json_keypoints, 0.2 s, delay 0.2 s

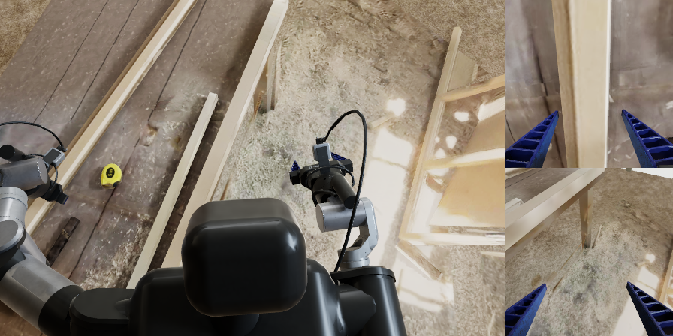R 447 -231 116, 82 11 -56, 14 -99 2, 103. L 449 546 33, 27 12 -96, -50 -83 -25, 84. Camera -48 -34 1260, 39 -2 -92, -8 -100 -1
{"right": {"points": [349.0, -244.1, 183.8, 438.6, -170.3, 115.1, 455.9, -292.5, 117.2]}, "left": {"points": [416.7, 531.6, 148.0, 423.2, 502.8, 20.6, 475.4, 588.8, 46.1]}}

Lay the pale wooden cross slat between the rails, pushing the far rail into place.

{"left": {"points": [413.1, 520.3, 191.9, 421.2, 490.7, 65.1, 472.3, 575.9, 89.8]}}
